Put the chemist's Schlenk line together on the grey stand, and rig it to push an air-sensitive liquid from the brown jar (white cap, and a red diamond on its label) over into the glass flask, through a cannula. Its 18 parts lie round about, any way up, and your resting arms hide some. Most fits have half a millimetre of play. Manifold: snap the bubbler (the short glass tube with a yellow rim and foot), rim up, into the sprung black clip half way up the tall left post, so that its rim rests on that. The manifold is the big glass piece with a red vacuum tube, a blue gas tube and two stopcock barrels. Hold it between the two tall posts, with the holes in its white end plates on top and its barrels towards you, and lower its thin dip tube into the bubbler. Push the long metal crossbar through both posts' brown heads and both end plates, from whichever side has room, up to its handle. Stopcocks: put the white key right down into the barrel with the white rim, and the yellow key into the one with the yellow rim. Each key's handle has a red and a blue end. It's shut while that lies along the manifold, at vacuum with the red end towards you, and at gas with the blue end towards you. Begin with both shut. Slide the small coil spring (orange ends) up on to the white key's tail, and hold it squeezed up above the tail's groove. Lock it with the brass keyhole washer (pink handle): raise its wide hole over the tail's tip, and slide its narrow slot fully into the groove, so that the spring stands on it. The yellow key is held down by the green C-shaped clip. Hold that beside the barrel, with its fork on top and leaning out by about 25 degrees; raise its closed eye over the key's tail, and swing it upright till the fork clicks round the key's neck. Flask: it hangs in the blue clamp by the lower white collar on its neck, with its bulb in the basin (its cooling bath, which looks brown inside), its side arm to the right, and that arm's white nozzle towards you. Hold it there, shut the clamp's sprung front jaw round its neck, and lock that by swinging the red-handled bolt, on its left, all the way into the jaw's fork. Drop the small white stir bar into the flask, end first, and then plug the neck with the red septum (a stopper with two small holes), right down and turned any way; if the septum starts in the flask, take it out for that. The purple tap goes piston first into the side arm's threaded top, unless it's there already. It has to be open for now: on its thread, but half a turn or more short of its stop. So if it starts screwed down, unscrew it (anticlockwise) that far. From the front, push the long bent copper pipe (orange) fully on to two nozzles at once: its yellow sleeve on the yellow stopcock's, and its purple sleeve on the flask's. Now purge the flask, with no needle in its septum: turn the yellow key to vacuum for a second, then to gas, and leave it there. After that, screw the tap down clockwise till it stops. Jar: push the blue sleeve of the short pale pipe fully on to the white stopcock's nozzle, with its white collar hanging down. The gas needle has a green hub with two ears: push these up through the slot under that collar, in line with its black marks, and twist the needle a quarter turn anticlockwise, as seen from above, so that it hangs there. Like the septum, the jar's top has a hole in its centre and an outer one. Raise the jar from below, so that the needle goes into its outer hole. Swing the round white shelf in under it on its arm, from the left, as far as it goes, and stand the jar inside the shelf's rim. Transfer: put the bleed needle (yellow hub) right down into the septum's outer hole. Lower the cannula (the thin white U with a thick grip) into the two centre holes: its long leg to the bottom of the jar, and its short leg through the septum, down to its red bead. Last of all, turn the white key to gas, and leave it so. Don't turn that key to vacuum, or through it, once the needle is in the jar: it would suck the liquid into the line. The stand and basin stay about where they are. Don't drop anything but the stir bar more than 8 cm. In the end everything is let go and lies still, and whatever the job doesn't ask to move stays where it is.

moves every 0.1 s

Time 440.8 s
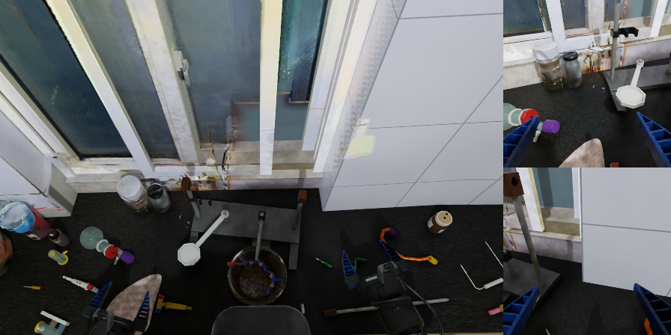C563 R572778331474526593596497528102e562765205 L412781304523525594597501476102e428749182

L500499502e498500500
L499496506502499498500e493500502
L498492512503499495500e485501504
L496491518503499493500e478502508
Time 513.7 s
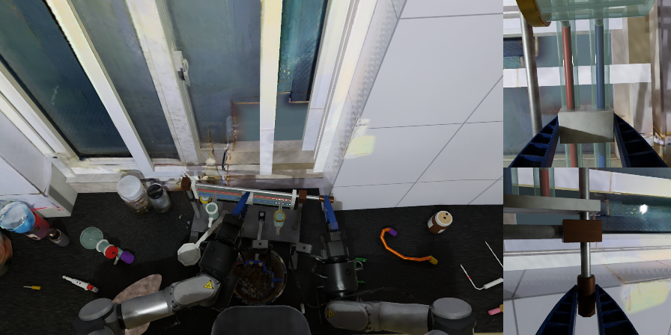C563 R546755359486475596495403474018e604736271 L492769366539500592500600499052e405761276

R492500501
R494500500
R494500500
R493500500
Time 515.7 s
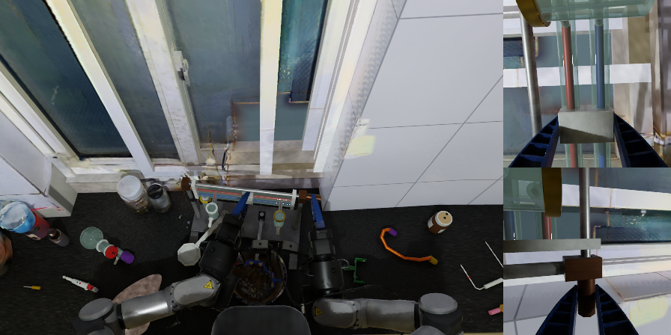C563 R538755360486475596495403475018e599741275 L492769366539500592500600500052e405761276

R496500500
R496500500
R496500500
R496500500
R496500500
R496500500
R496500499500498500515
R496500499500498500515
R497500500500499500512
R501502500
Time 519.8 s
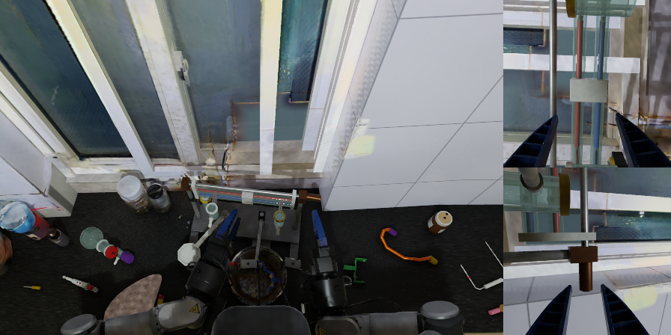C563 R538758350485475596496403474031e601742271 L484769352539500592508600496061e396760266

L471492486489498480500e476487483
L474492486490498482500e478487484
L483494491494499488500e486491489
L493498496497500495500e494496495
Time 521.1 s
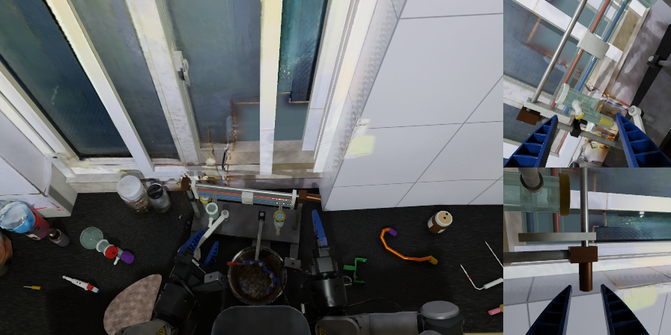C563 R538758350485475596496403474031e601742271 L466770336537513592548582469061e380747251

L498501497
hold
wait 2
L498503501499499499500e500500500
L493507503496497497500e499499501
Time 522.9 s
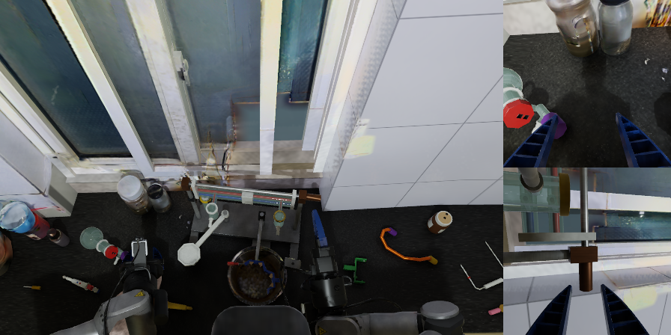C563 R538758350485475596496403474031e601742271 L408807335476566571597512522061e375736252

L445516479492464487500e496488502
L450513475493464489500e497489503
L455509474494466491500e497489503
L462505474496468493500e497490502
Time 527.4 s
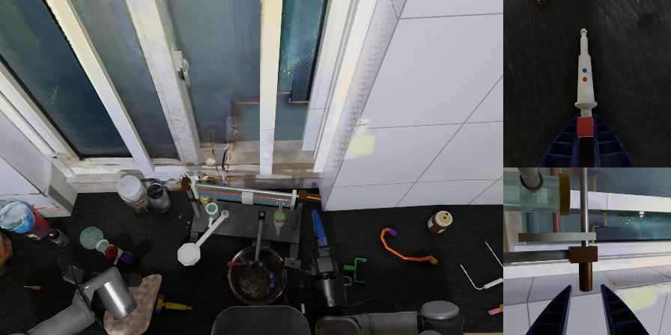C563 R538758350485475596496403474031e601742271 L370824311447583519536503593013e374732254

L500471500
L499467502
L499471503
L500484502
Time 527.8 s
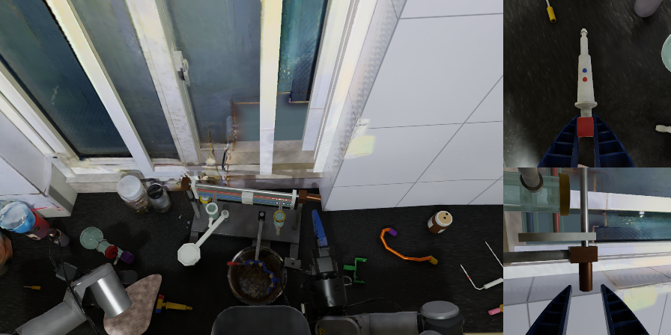C563 R538758350485475596496403474031e601742271 L370814311447583518536503593013e372724254

L500494502
hold
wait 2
L503495507502498499490e501501503
L512485523507492495490e503501509
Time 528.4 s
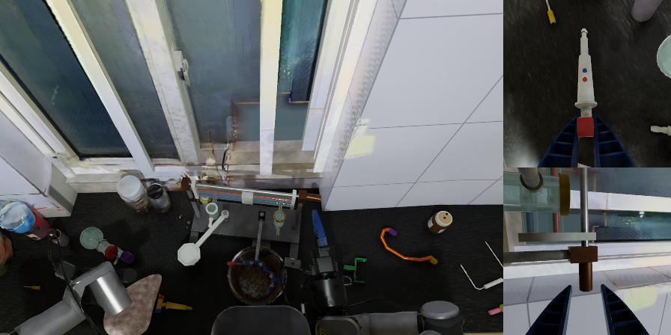C563 R538758350485475596496403474031e601742271 L371811313447583519533500594013e372723255

L526470546515485489490e505500518
L540452563521480482490e508498525
L554434571523477476490e510495530
L567418571524477471490e513491534
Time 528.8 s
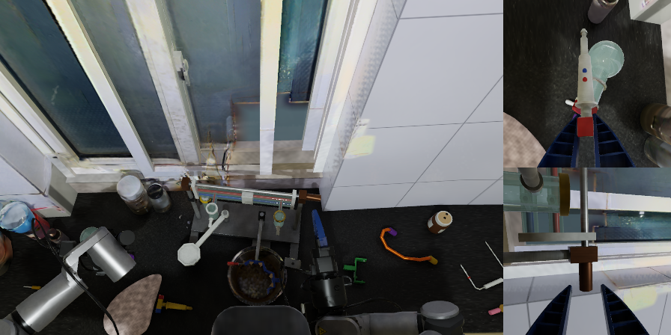C563 R538758350485475596496403474031e601742271 L388791337464589529497468595013e375722265

L577404564523479466490e515487535
L582394549519483464490e516483533
L581390532515488464490e517479531
L575395515512494467490e516479526
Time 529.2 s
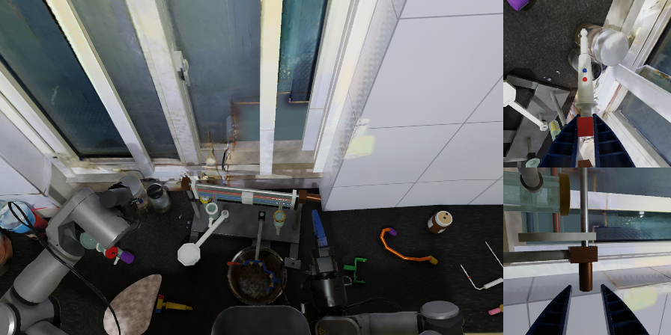C563 R538758350485475596496403474031e601742271 L420749355500588547455458579013e380715278

L563407501509497472490e514480520
L547428493505500479490e512484515
L528456493503501488490e507490509
L511482498502501495490e503496503
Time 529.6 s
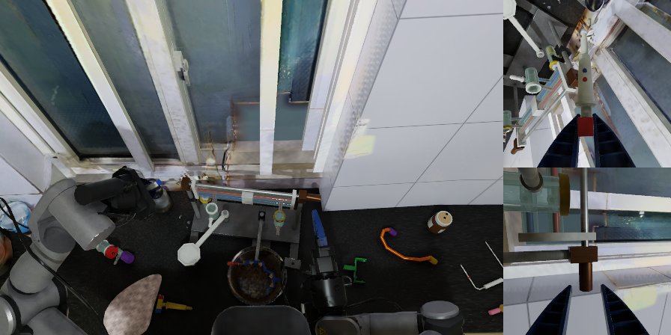C563 R538758350485475596496403474031e601742271 L436724354521581554444465575013e384709283

L503497500
hold
hold
hold
L522507501496506493490e506507507
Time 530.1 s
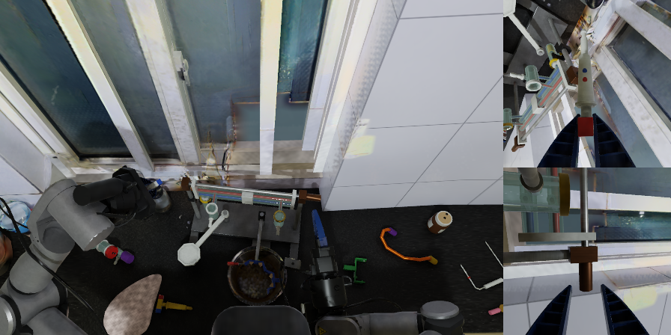C563 R538758350485475596496403474031e601742271 L436724354522581554444465575013e384709283

L568519502489517478490e519524519
L599524500484522466490e530536526
L581517498486516472490e527531520
L534507499493506488490e513514509
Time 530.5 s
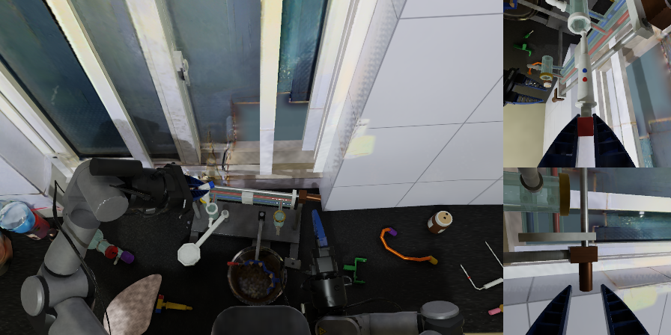C563 R538758350485475596496403474031e601742271 L469731355563571531458498591013e393721292

L507501500499501497490
hold
hold
hold
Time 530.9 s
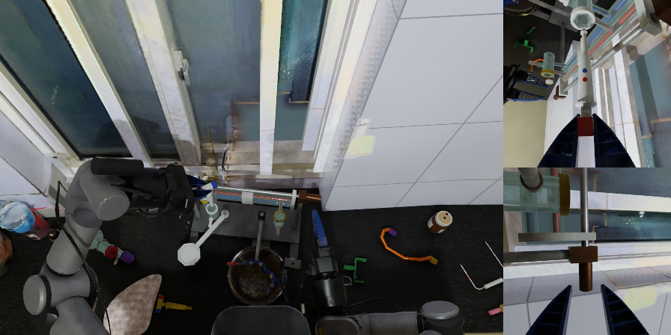C563 R538758350485475596496403474031e601742271 L470731355565570530459499591013e394722292

hold
L499508500500501500490e499504499
L499523499499503500490e497512495
L499527499e497514494
L499517498e499508497
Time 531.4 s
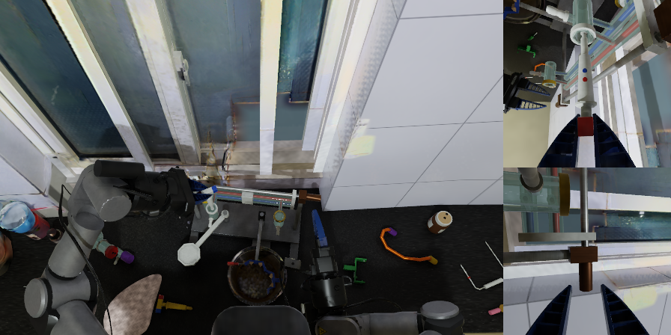C563 R538758350485475596496403474031e601742271 L469738355565570528461499592013e393725291

L500505499
hold
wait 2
L500514501e499508497
L500540501e497522490
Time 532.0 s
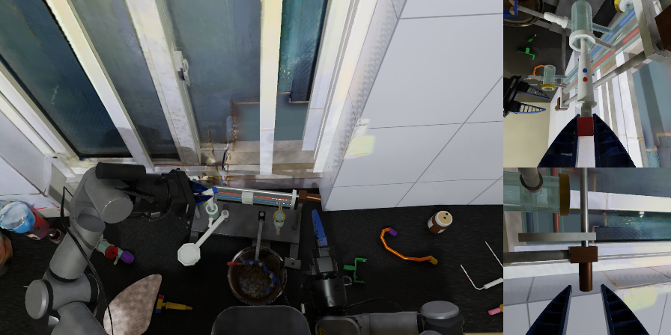C563 R538758350485475596496403474031e601742271 L469742355566570529461498592013e393728290

L500548498e497526487
L499529497e499515493
L500509498
hold
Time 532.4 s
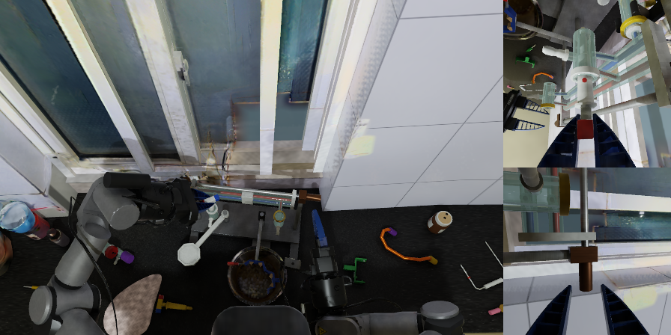C563 R538758350485475596496403474031e601742271 L469752355566570528461499592013e393733287

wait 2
L500502499500506500490
L500503499500511500490
L500504500499512500490
L500505499499512501490
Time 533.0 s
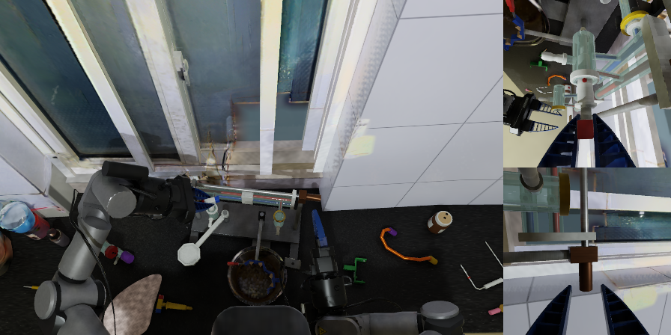C563 R538758350485475596496403474031e601742271 L469753355569570518476498597013e395733290

L500505499499512501490
L500504499499512500490
L500505499499512500490
L500505499499512500490
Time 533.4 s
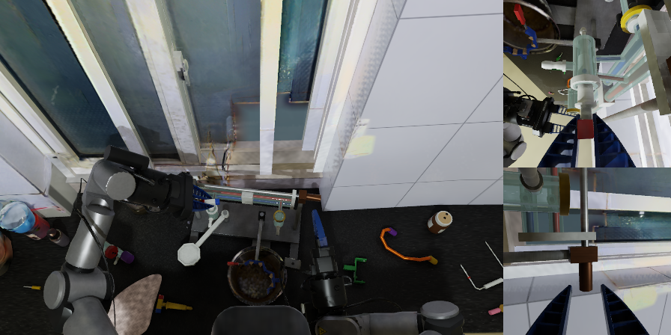C563 R538758350485475596496403474031e601742271 L469754354571570505495498600013e400730295

L500504499499512501490
L500504499499512501490
L500503499500510500490e509485509
L500503500499507500490e505485506
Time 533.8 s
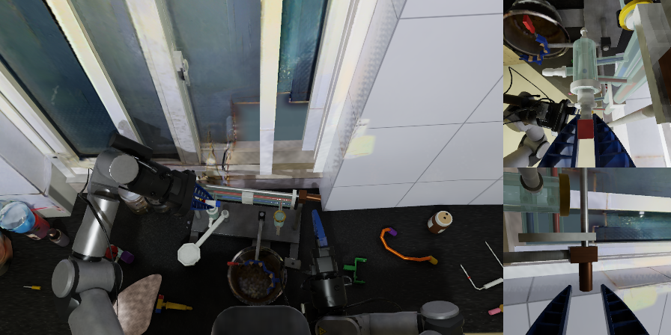C563 R538758350485475596496403474031e601742271 L470756354571570493511499599013e405726299

L499502500499503501490
hold
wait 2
L499502500
L499503500
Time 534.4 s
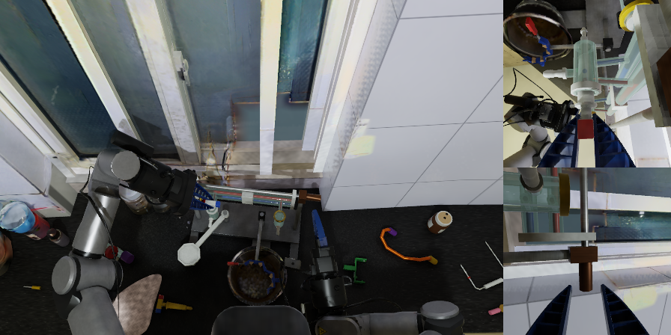C563 R538758350485475596496403474031e601742271 L470756354571570492513499599013e406725300

L499504500
L499505500
L499505500
L499505500e495494499
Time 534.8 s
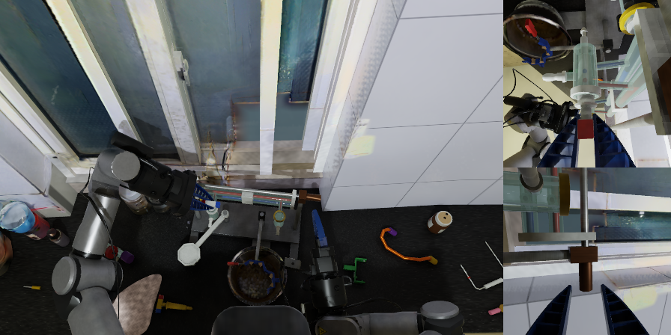C563 R538758350485475596496403474031e601742271 L470757354571570492512499599013e405725299

L499505500e495493499
L499505500
L499505500
L499505500
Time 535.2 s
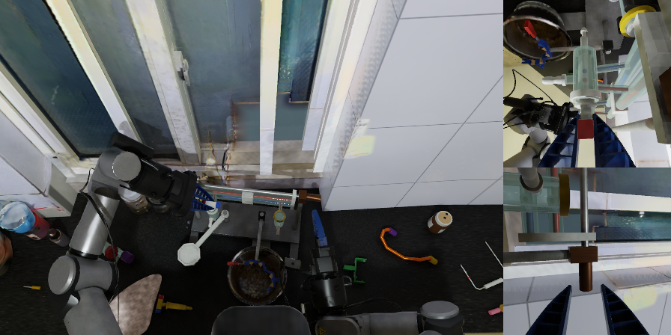C563 R538758350485475596496403474031e601742271 L470758354571570492513499599013e404723299

L500500500
hold
hold
hold
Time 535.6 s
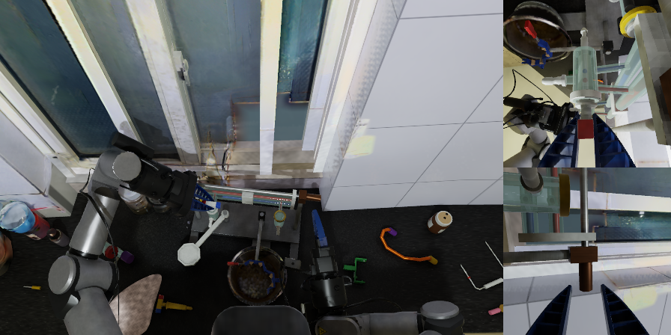C563 R538758350485475596496403474031e601742271 L470758354571570492512499599013e404723299

L500501500500500500515
L500501500500500500515
L500500500500500500512
hold
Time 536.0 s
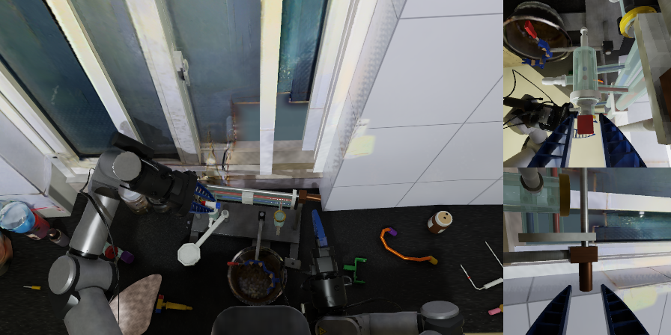C563 R538758350485475596496403474031e601742271 L470758354571570492512499599026e404723299

hold
hold
L491492502e499495500
L476477504e497484501
L473470506e496480501
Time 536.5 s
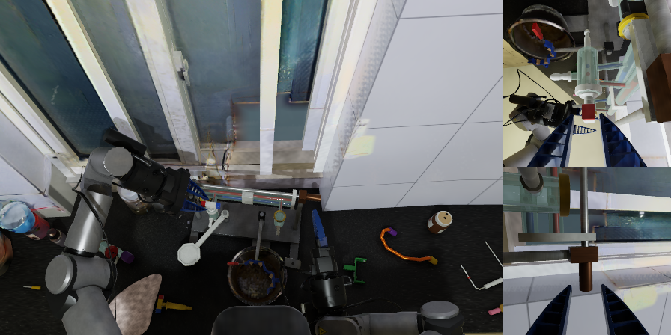C563 R538758350485475596496403474031e601742271 L464753354570571491513500599027e404720299

L486481505e498488501
L498494501
hold
hold
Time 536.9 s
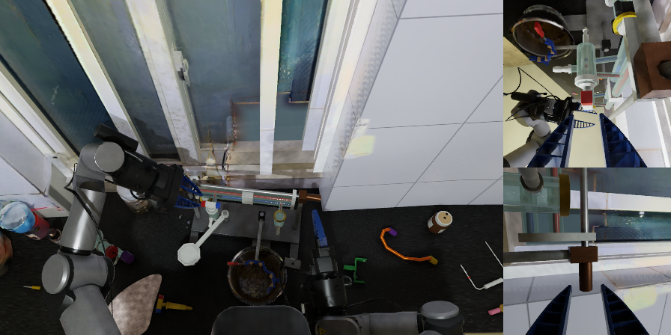C563 R538758350485475596496403474031e601742271 L462750354570571491513499599027e404718300

hold
hold
R480492494500494508500e497503502
R440470480500480527500e490509507
R414448466499470541500e485513511
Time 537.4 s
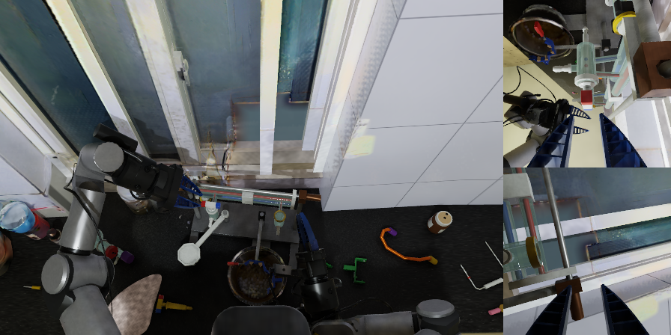C563 R523750344474471592525406477031e599744272 L462750355570570492512499599027e403718299

R433451468499475533500e487511509
R471476484499489514500e493505504
R494495496499498503500
hold
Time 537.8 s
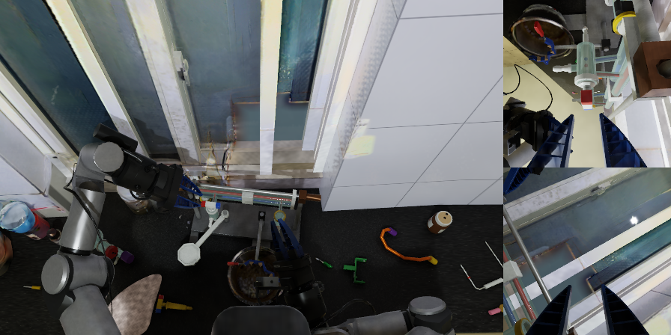C563 R512741337466467588546413485031e596746274 L462750355571570492512499599027e403718299

hold
hold
R497502500e498501501
R491510503497498500500e496502503
R483521506492495500500e494502507
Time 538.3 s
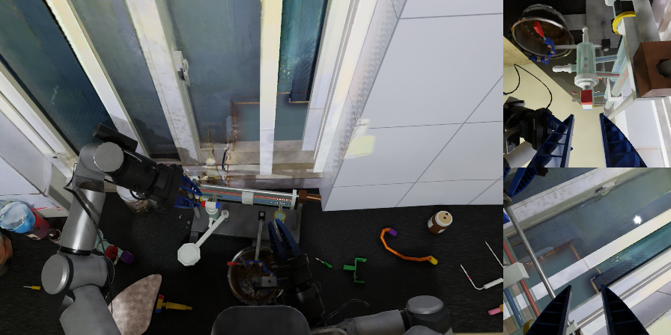C563 R510742338466469588547413487031e595747274 L462750355571570492512499599027e403718299

R474529507489493500500e491503510
R466536507487491500500e487504513
R459543506484490500500e484504516
R454548502481489500500e481504518
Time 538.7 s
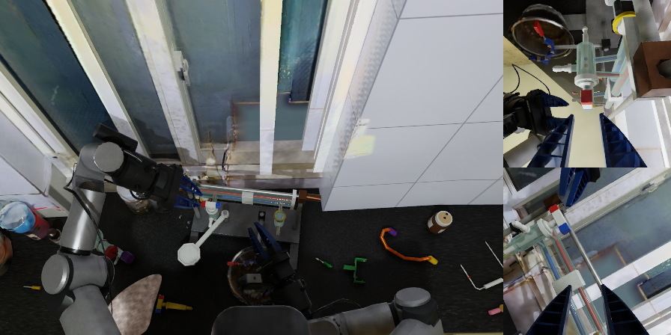C563 R497758340455488588546412511031e590748279 L462750355571570492512499599027e403718299

R449552496479487501500e479503519
R448554490478486500500e477501520
R447554484477486500500e475500521
R448552478476487500500e472499521
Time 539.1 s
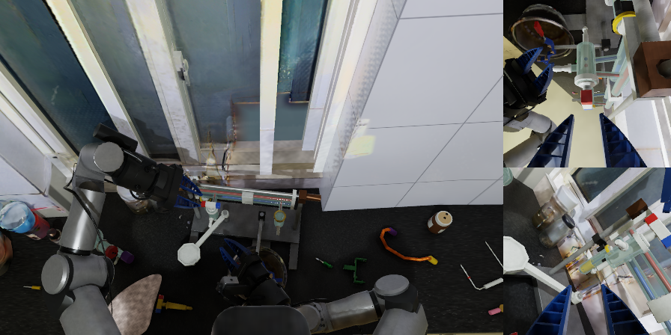C563 R473785333437521575538425554031e579749288 L462750355571570492512499599027e403718299

R450550472476488500500e471498521
R453546467476488500500e470497520
R458542464477489499500e471495518
R464537463478491498500e471494516
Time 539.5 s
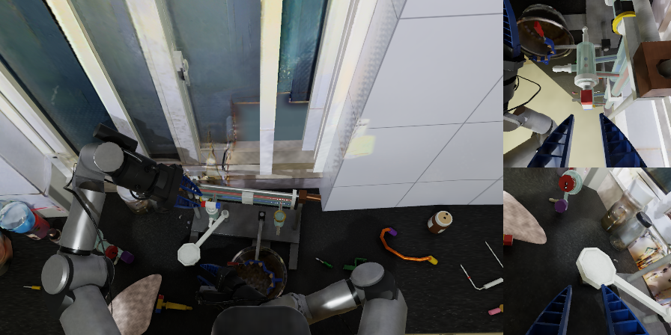C563 R455805318428546551526450582031e567748295 L462750355571570492512499599027e403718299

R468531462478492498500e473494514
R473525464480493499500e475493512
R479520467483495499500e477493510
R484517471486496498500e480494508
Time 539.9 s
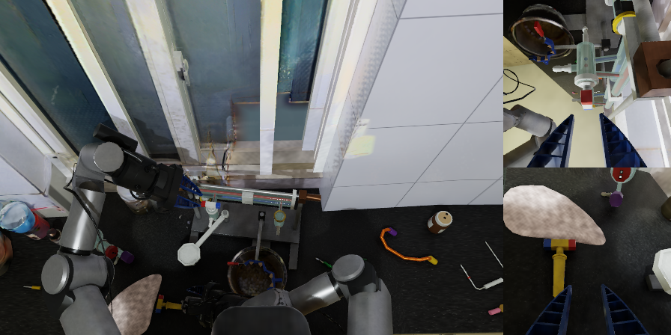C563 R446815302426560529517475595031e557745299 L462750355571570492512499599027e403718299

R487512477489497498500e484495506
R491508484492498499500e488496504
R495504491495499500500e493497503
R499503498e498498501
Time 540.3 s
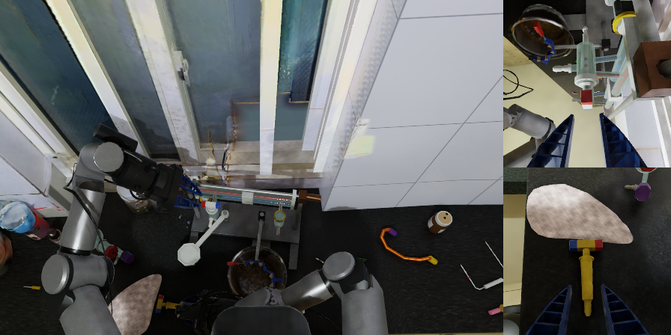C563 R443818296426564521514485598031e552744300 L462750355571570492512499599027e403718299

hold
hold
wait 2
R494505502e493502500
R482516506e481508496
